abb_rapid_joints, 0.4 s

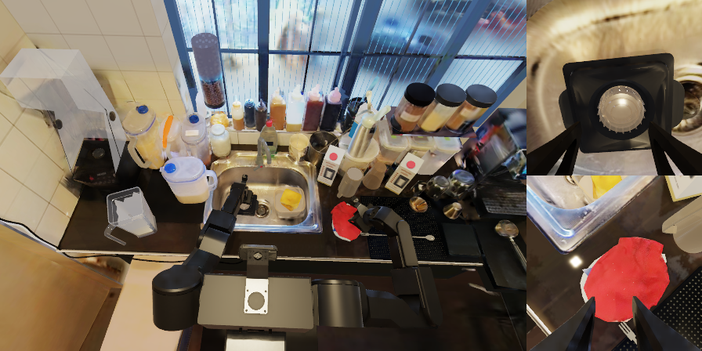R joints -6 55 0 -96 -61 45 71, 378 -370 305, 36 36 -86, 76 -65 5, 36. L joints 41 4 -16 31 8 3 -62, 563 114 67, 18 -1 -98, -16 -99 -1, 64. Camera -115 -19 1381, 54 2 -84, 4 -100 0
T_ROB_R: MoveAbsJ [-6.4,54.8,0.0,-95.6,-61.3,44.5,70.5], vmax, fine, tool0;
T_ROB_R: g_MoveTo 35.8;
T_ROB_L: MoveAbsJ [41.1,3.9,-15.6,31.4,7.7,2.9,-62.0], vmax, fine, tool0;
T_ROB_L: g_MoveTo 64.0;

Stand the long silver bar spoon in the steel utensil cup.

T_ROB_R: MoveAbsJ [-15.7,62.4,11.3,-85.1,-61.6,61.0,70.7], vmax, fine, tool0;
T_ROB_L: MoveAbsJ [41.0,4.2,-15.7,31.1,7.6,3.0,-62.1], vmax, fine, tool0;
T_ROB_L: g_MoveTo 64.9;
